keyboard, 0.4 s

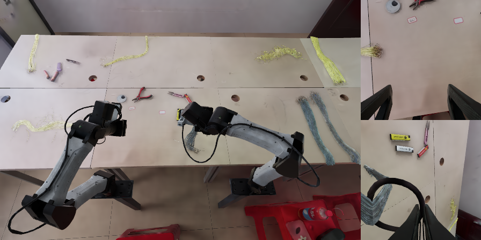R 104 720 447, -3 71 70, 7 -70 71, 7. L -262 752 407, 5 83 55, 99 1 -11, 67. Camera 968, 2 86 50, 100 -2 0

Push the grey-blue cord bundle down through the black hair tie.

R> d64 r48 s5 i24 q2 l4 x7 L> a5 w1
